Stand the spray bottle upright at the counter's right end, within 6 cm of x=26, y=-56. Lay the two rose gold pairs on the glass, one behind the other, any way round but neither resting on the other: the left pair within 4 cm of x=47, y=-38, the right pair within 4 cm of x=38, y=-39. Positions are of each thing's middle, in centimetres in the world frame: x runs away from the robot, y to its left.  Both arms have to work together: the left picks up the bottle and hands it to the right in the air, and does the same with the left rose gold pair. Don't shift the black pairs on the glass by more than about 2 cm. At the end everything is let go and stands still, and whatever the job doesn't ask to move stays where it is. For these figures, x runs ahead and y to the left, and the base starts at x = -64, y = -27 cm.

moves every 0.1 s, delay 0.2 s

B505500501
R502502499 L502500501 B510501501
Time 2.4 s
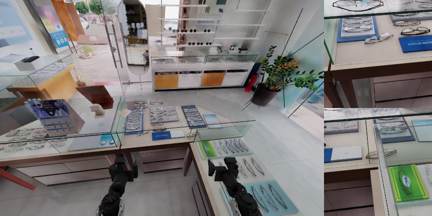C539 R576655326498535594600502501089e570645168 L453657326499536593600501501089e460645167 E500540

R502502499 L502500501 B515501501
R501502499 L502501500 B518501501
R501502499 L502501500 B519501501
R501502499 B519501501
B519502501
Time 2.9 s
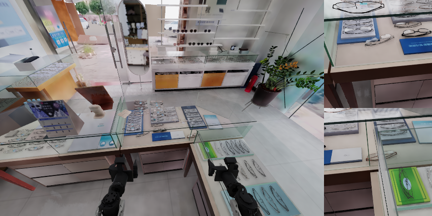C540 R578657326498535594600502501089e572647167 L456659326499536593600501501089e462648167 E500540

B519502501
B519502500
B519502500
B519502501
B520502501
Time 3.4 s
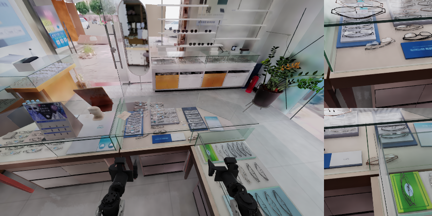C539 R575657329500535594600502500089e567647170 L452659330500536593600501499089e457647171 E500540

B520502501
B520502501
B519502501
B519502501
B519502500
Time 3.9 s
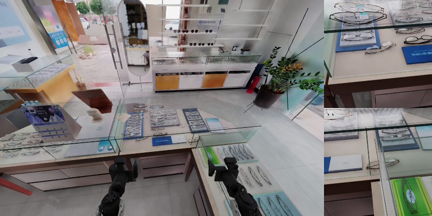C540 R579652323498535594600502502089e574642164 L457654322499536593600501501089e464643163 E500540

B519501500
B519501501
B519502501
B519502501
B520502501
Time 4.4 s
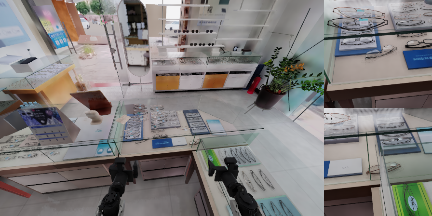C540 R577653323498535594600502501089e572643164 L455655323499536593600501501089e462643164 E500540

B520502501
B520502501
B520502501
B519502501
B519502501
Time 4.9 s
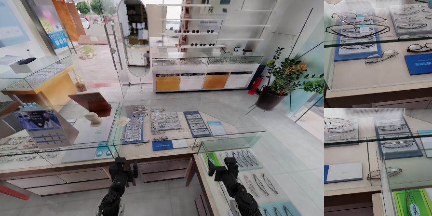C539 R575658328498535594600502501089e569648169 L452660327499536593600501501089e459648168 E500540

B519501501
B519501501
B519501500
B519502500
B519502501
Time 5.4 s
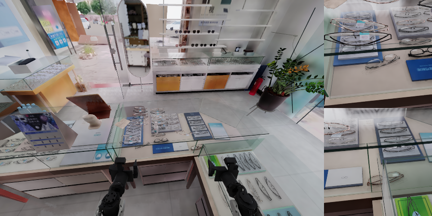C540 R577658328500535594600502500089e568648169 L454660329500536593600501499089e458648170 E500540

B519502501
B520502501
B520502501
B520502501
B519502501
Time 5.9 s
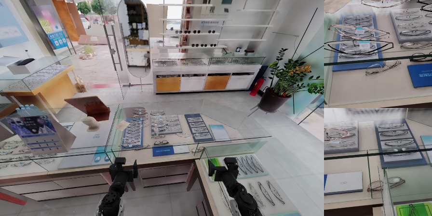C540 R574656325498535594600502501089e568646166 L452658324499536593600501501089e458646166 E500540

B519502501
B519502500
B519502500
B520502501
B520502501
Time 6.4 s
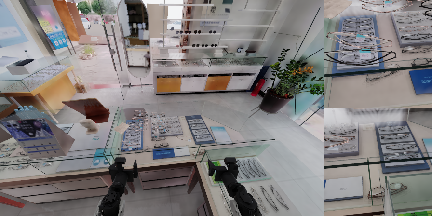C539 R576655326498535594600502501089e570645167 L454657326499536593600501501089e460645167 E500540

B520502501
B519501501
B519501501
B519501500
B519502500
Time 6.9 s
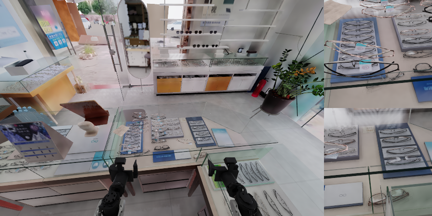C540 R578655326500535594600502500089e570645167 L456657327500536593600501499089e460645169 E500540

B519502501
B519502501
B519502501
B520502501
B520502501
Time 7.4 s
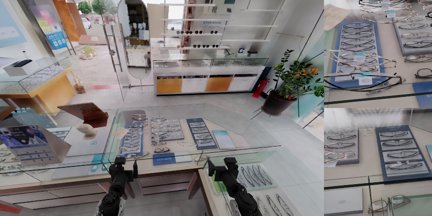C540 R577657327498535594600502501089e570647168 L454659326499536593600501501089e461647168 E500540

B520502501
B520502501
B519502500
B519502500
B519502501
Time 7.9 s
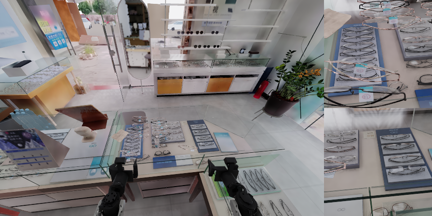C540 R576658324499535594600502501089e569648165 L453660324499536593600501500089e460648165 E500540

B519502501
B519502501
B519501501
B519501501
B520501501
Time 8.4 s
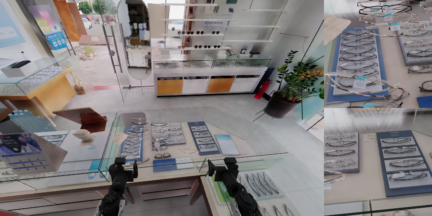C540 R574655325498535594600502501089e568645166 L452657325499536593600501501089e458645166 E500540

B520502501
B520502501
B519502500
B519502500
B519502501
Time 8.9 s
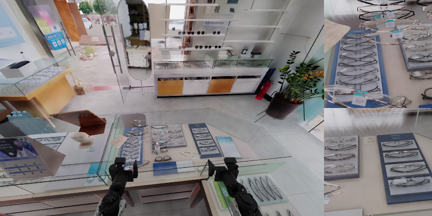C539 R578657331498535594600502501089e572647172 L455659331499536593600501501089e462647172 E500540

B519502501
B519502501
B519502501
B519502501
B520502501
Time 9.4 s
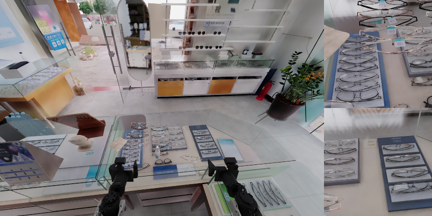C539 R578654328499535594600502501089e572644169 L456656328499536593600501500089e462645169 E500540

B520502501
B520502500
B519502500
B519501501
B514501501
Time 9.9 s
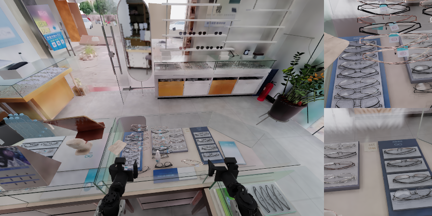C539 R573655329499535594600502501089e566645170 L450657329500536593600501500089e456645170 E500540

B509501500
B505501500
hold
hold
hold
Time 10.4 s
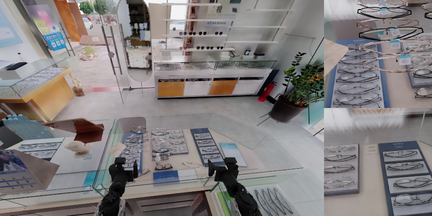C539 R576653331498535594600502502089e571643172 L454655330498536593600501501089e461644171 E500540

hold
R500500500500498500460 L499500500499502500460
R499500500499497500460 L498500500499504500460
R499500501498493500474 L494500500498509500470
R498500501497489500495 L490500499497513501491
R500499501496486498500 L486499500496516503500
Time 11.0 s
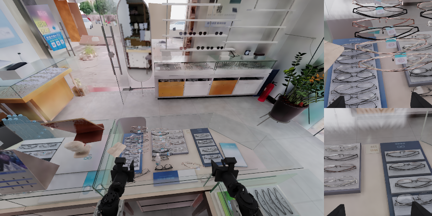C539 R575654331494536593600502505049e574643173 L454656330503537593600499497048e458643172 E500540

R500499502495484498500 L487499500496518503500
R499499502496483498500 L486499501495518503500
R499498503496484497500 L485500500495518503500
R499501502495484497500 L486500501496518503500
R499499502496483497500 L486500501496518504500
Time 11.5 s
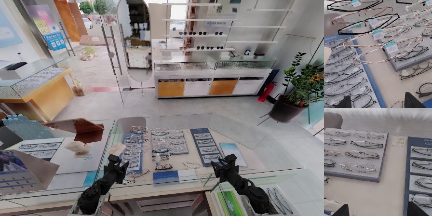C539 R574654331471543585595502531047e592643177 L450655329530544585595499467043e434641175 E500540

R500499502496484497500 L486500501496519504500
R501500502496484496500 L485498501497519504500
R500500502496484496500 L483498501497518504500
R500500502497483496500 L483498501497518505500
R499500502497483496500 L485499501497518505500
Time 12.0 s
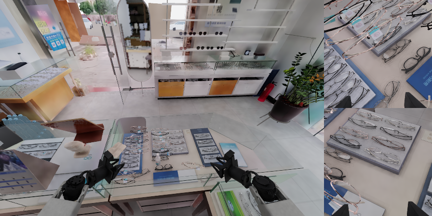C539 R572654331450551570582502557047e613639186 L444656328553551567579499438043e409633184 E500540

R500499503497484496500 L485498502497518505500
R500498504498484496500 L485498502498518505500
R500498504498483495500 L485497502498518505500
R501498503498484495500e535480532 L484497503498518505500
R502497504499484495500 L484497503499518505500
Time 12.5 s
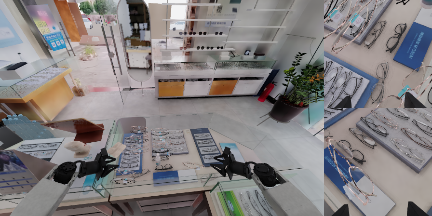C539 R570655330435558549561502579047e632632199 L439656327568559544554500416043e390622196 E500540

R502497504499484494500 L483496504500518505500
R501498504499484494500 L483496503500518506500
R501497505500485495500 L484496504500516506500
R503497506500487496500 L486495504500513505500
R503497505500490496500 L489496504501511504500
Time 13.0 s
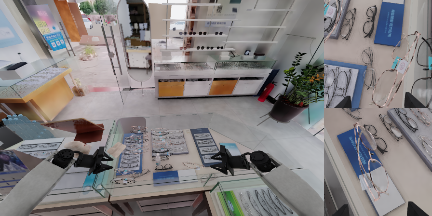C539 R568655329429565526536502593047e644623213 L433656326574565517523499403043e379613209 E500540

R502497504501491496500 L490497503501511503500
R501497503501491497500 L490498502500511503500
R501498503500493497500 L490497503500508503500
R502498504500495498500 L492496504501506502500
R502498503501495498500 L494497502501505502500
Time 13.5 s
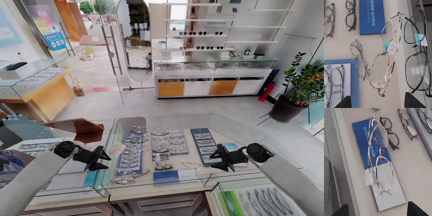C539 R568655330429569513518501598047e648619222 L429656325572569502503500400043e375609217 E500540

R502500502 L496499501500503502500e495493505
L497499501e496494503
L497498502
L498498502
L498498501
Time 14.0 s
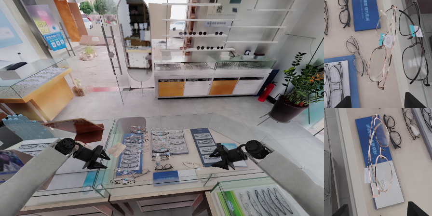C539 R568655331430570509513500599047e649618226 L427656326571571497497499400043e374607220 E500540

L498499501
L499499501
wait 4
R498504500 L502503500500502499500
R496508501 L503505500500504500500
R492518502 L508512501500508500500
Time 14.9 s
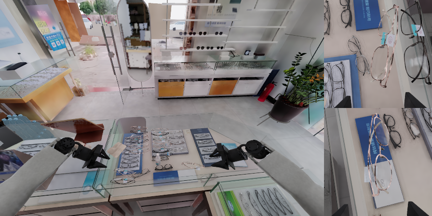C539 R568655331430571509513500599047e649618226 L427655326571571497496500400043e374607221 E500540

R488525504 L512517502501512500500
R484531504 L516523503501512499500e509509521
R482532505 L517526503501510499500e508507520
R487520504 L510516504501506500500
R488512504 L508514504
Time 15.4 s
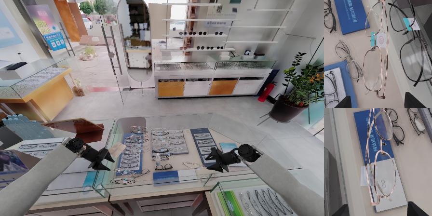C539 R564667331431571508512500599047e645622227 L432665325569571485479499402043e377610227 E500540

R488511505 L514521500
R486509506 L519522495e505506502
R483506503 L521516492e502502501
R485504502 L515507496
R490504503 L512504499
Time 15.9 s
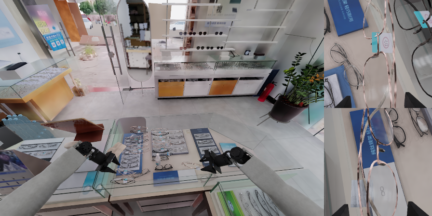C539 R558674333430571509512500599047e639627229 L438674325569571483476500403043e379613230 E500540

R495502503500501501495 L508504498500500500495
R498502501499501501495 L505502499499500499495
R498501500499501500490 L503501499500500499490
R499501500500501500490 L503501499500500500490
R499502501500501500490 L503501499500500500490
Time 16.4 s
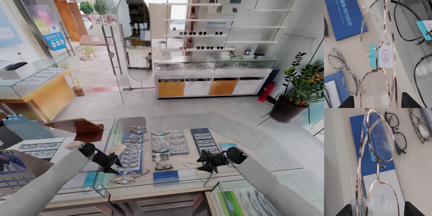C539 R555675333429570508512500599041e637629230 L440675324568571483476501403037e380613230 E500540

R499501501500501500490 L502501500500500500490
R499501500500500500495 L502501499500500500495
R499501500500500500490 L502501499500500500490
R499501500500500500495 L501501500500500500495
R499501500500500500495 L501500500500500500495
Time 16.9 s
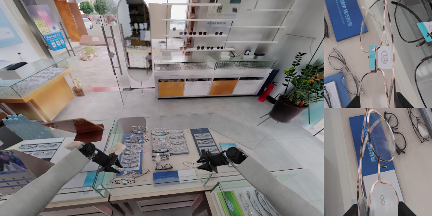C539 R554675334430570509512500599032e637629230 L441675325569571484476501403029e380613230 E500540

R500497500500500500495 L501497501500500500495
R500493500500500500505 L500493501500500500505
R500483500 L500483502
R501473501 L500474503
R502466502 L499468503e486481504
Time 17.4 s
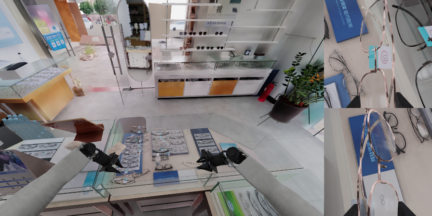C539 R554674334430571509513500599032e637629230 L442674325569571483476501403028e380613230 E500540

R502464502 L496466503e484477504
R501472501 L494474503
R500481500 L495483502
R500491499 L498492499
R500495499 L500497498
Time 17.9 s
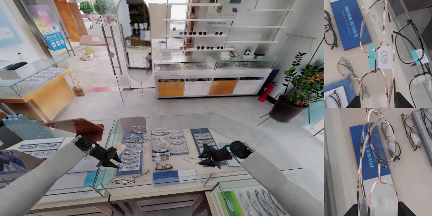C539 R554661335430571510514499599032e640626231 L442661326569571484476501403028e375607231 E500540

R500496499
R500497499
R500497499
R500496499
R500497499
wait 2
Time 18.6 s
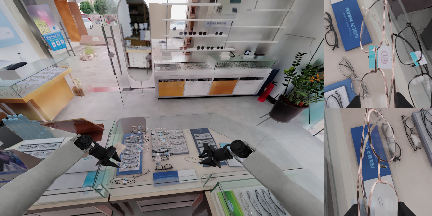C539 R554660334430571509513500599032e640626232 L442659326569571484476501403028e375606232 E500540

hold
R501500505 L500500502
R501500510 L501500504
R502499524500499500500 L504500509
R502500534 L505499515500498500500
R501498541502499500500 L508498519e506503515
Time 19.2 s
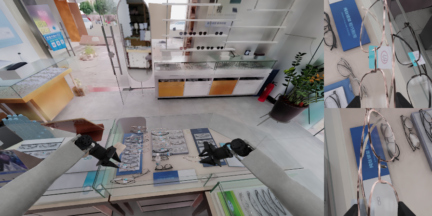C539 R555660336430571508512501599032e639626234 L442659326569571483476500403028e375606232 E500540

R501497541502498500500 L508497519e505502516
R502497539 L505495521501498500500
R501498539501499500500 L506494525502497500500
R501499539 L509497524
R501499538501498501500 L512498523501498500500
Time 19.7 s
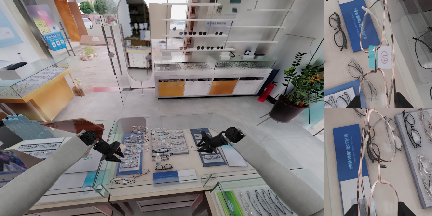C539 R556659354430571506510501600032e633626249 L445659334569571485478500402028e378608239 E500540

R501503538 L514497524
R501507538501499500500 L514497526500498499500e511503522
R500508531 L512497523e509500520
R498517524500498500500 L514494527501497500500
R499527520 L518493532502497500500
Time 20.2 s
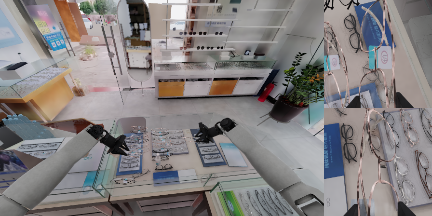C539 R557661372429571505507500600032e625625264 L450659344569571486481499402028e384612248 E500540

R499529512 L524495532502497500500
R497525504 L529495530
R498519500 L529496527501498499500
R499515500 L529495528
R499508500 L530496525501498500500e519501524
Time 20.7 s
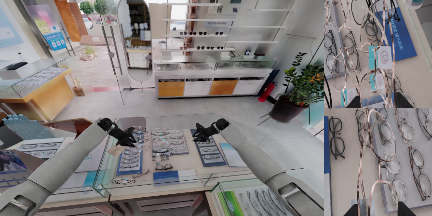C539 R556672378429571503505500600032e618626270 L460657357570571490485500401028e392615259 E500540

R499504499 L531496524501497500500e519500523
R499503499500500500519 L531495522
R500503499500500500519 L532495522501498499500
R499502499500500500512 L535497519
R499502499 L536497516500499500500
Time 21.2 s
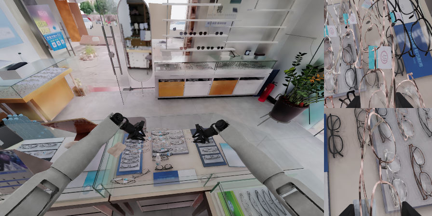C539 R557674378429571504506501600043e617626270 L473656368570571493489500401028e401616269 E500540

R499498499 L536497514501498500500
R499492500 L536496514
R499479500 L536498511
R499469501 L537499511500499500500
R497463502 L534498508
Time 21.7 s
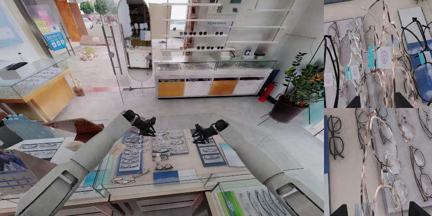C539 R556672378429571503505501600049e618626270 L490655375570571494492500400028e412618277 E500540

R494462503 L529497507
R491462502 L524498506501499500500
R488463502 L520499506
R486464502 L519499504
R486467502 L517500504
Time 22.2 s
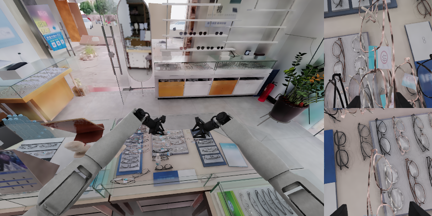C539 R552656378430571504506501600049e620624272 L504655378571571495493500400028e421620282 E500540

R491477502 L512499504
R492482501 L509499504501499500500
R492483501 L507500504
R492484500 L507500503
R493485501 L507500502
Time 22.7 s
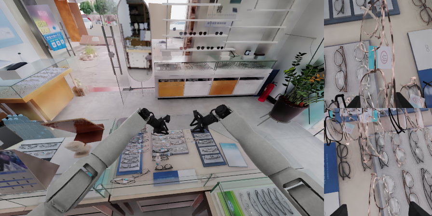C539 R547643379430571504506500600049e620621275 L510655379571571496494500400028e425620284 E500540

R494488501 L506499502
R495491501 L504499503
R497494501 L502500503
R497494500 L502500503
R496494500 L503500502
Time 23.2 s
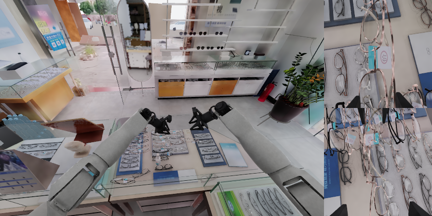C539 R545638379430571504506500600049e620620276 L513655379571571496494500400028e426620284 E500540

R495492500 L504500502
R496492500 L504500502
R497495500e504496502 L503500502
R499498500e504496501 L501500502
L500499503
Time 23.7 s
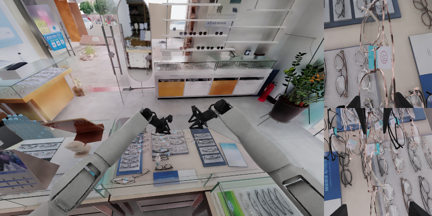C539 R543635379429571504506500600049e619620277 L514655379571571496494500400028e427620285 E500540

R503498502
R502499501
hold
hold
hold
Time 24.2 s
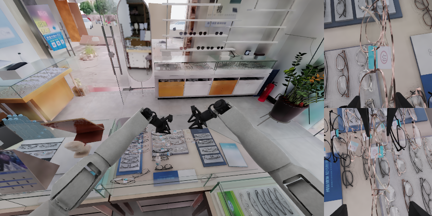C539 R543635379429571504505500600049e620619278 L514655380571571496494501400028e427620285 E500540

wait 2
R498503501
R496507501
R489515501
R484524501
R479530500
R479530499
R482525499
R488516500
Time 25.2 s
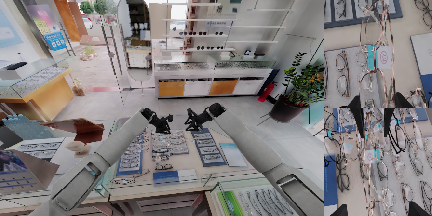C539 R537643380429571504506500600049e616621278 L514655380571571496494501400028e427620285 E500540

R491512500
R492512501
R492512501
R491510499
R491509498
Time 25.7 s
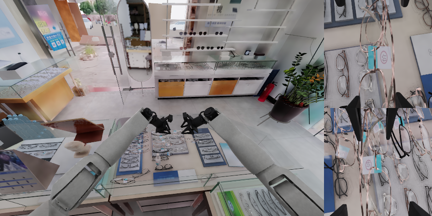C539 R533650380429571504506500600050e612624278 L514655380571571496494501400028e427620285 E500540

R493508499
R495508500
R494508500
R493507499
R495505498500499500495
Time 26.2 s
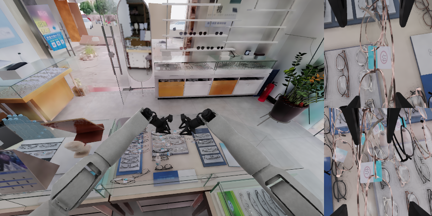C539 R530653380429571504506500600050e610625278 L514655380571571496494501400028e427620285 E500540

R497503499500499500495
R499503499500500500490
R499502500501500500490
R498502499500500500490
R499503499500500500490
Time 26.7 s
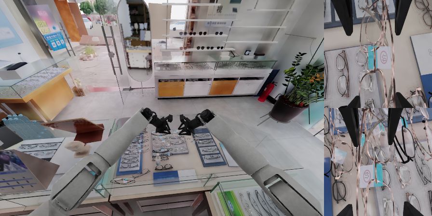C539 R529654380429571504506500600038e609625278 L514655380571571496494501400028e427620285 E500540

R499501499500500500490
R499501500500500500490
R500501500500500500495
R500500500500500500495
R499500500500500500495
